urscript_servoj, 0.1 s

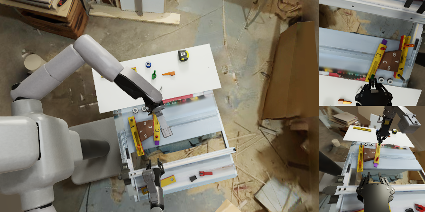R joints 80 70 -99 -94 49 -2 53, 416 -159 105, 11 78 -62, 99 -5 11, 33. L joints -100 22 113 -78 -43 58 -56, 480 90 74, 1 0 -100, -98 -19 -1, 13. Camera 460 -84 1135, 4 18 -98, 97 -23 0
servoj([1.4002, 1.2247, -1.7225, -1.6481, 0.8623, -0.0425, 0.9252]) # right
rq_move(136) # right
servoj([-1.7426, 0.3878, 1.9686, -1.3633, -0.7562, 1.0158, -0.9819]) # left
rq_move(208) # left

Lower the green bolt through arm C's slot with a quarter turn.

rq_move(135) # right
servoj([-1.6789, 0.3611, 1.9444, -1.3328, -0.7655, 1.0312, -0.9342]) # left
rq_move(255) # left
